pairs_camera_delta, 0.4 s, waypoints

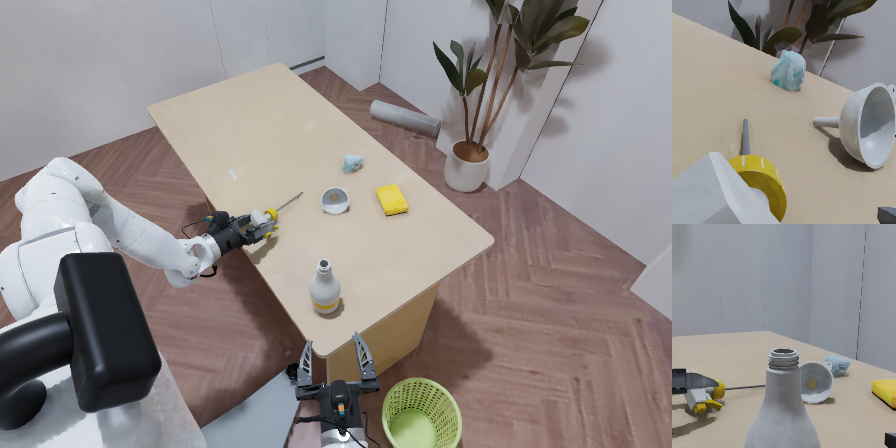R -3 228 791, -11 -78 62, 99 -9 7, 84. L -206 -8 1158, 69 -43 58, 71 23 -67, 77. Camera 922, 0 -65 -76

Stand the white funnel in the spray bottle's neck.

R: position x=+0 y=+0 z=+0 grip=+1 | L: position x=+2 y=-38 z=-29 rotation rx=+0.6 ry=-3.5 rz=+1.4 grip=+5
